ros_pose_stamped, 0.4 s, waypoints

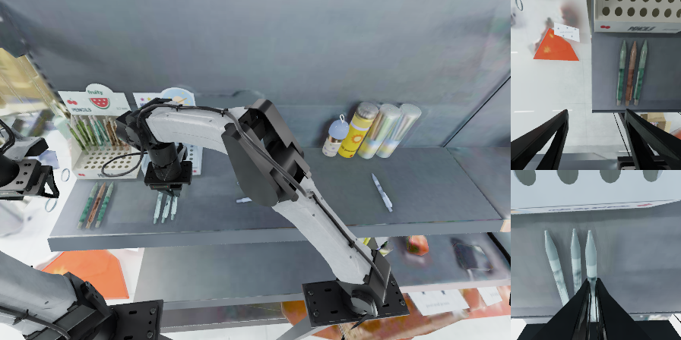R 292 140 26, 1 3 -100, -3 -100 -3, 9. L 256 415 104, 16 0 -99, -2 -100 0, 69. Camera -84 -1 565, 62 -11 -77, -11 -99 5
right_pose: {position: {x: 0.2916, y: 0.1397, z: 0.0259}, orientation: {x: -1.000, y: 0.014, z: -0.004, w: 0.014}}
right_gripper: {position: 0.0093}
left_pose: {position: {x: 0.2562, y: 0.4146, z: 0.1040}, orientation: {x: 0.997, y: -0.011, z: 0.082, w: 0.001}}
left_gripper: {position: 0.0692}

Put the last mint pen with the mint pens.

right_pose: {position: {x: 0.2907, y: 0.1384, z: 0.0136}, orientation: {x: -1.000, y: 0.014, z: 0.002, w: 0.003}}
right_gripper: {position: 0.0000}
left_pose: {position: {x: 0.2562, y: 0.4143, z: 0.1039}, orientation: {x: 0.997, y: -0.012, z: 0.082, w: 0.001}}
left_gripper: {position: 0.0702}
